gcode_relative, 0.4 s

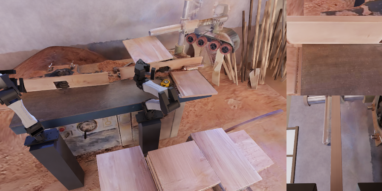R 298 -366 301, 85 -52 10, 12 -1 -99, 11. L 344 519 142, 70 -8 -71, -11 -99 0, 73. Camera -708 -130 927, 70 -18 -69, -25 -97 0

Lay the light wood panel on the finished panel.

T1 G91 G1 X-12.0 Y-47.6 Z1.6 A-0.4 B-0.3 C-5.2 S0.0
T2 G91 G1 X0.0 Y0.0 Z0.0 A0.0 B0.0 C0.0 S72.7
